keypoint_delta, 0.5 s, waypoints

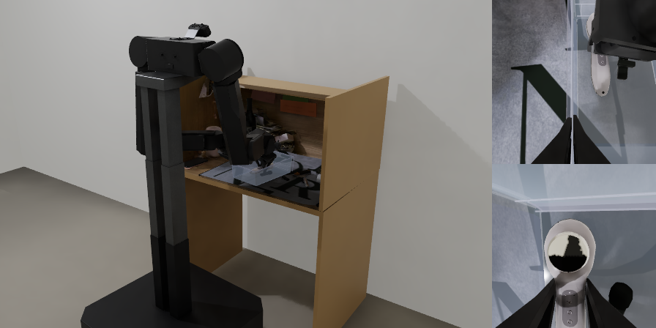R 79 773 2067, -5 94 33, 69 27 -67, 30. L -36 722 2014, 43 79 45, 71 1 -70, 1. Base. Camera 795, 0 34 94, 100 0 0

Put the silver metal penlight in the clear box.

R500498501487496507507504486 L500500500497500503503500497 B500500500
